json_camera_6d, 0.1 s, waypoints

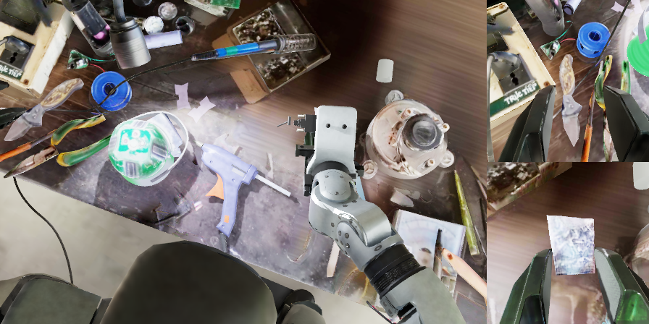R 117 -42 991, 5 -58 81, 100 8 0, 31. L -305 -81 924, 62 -28 73, 57 80 -18, 37. Camera 1017, 0 -15 -99
{"right": {"position": [0.117, -0.042, 0.991], "rotation": [0.061, -0.813, -0.580, 0.997, 0.077, -0.003], "gripper": 0.031}, "left": {"position": [-0.305, -0.081, 0.924], "rotation": [0.536, -0.533, -0.655, 0.574, 0.799, -0.181], "gripper": 0.037}}

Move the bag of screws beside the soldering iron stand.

{"right": {"position": [0.119, -0.051, 1.005], "rotation": [0.046, -0.813, -0.580, 0.998, 0.066, -0.013], "gripper": 0.000}, "left": {"position": [-0.305, -0.082, 0.924], "rotation": [0.535, -0.533, -0.656, 0.576, 0.798, -0.179], "gripper": 0.036}}
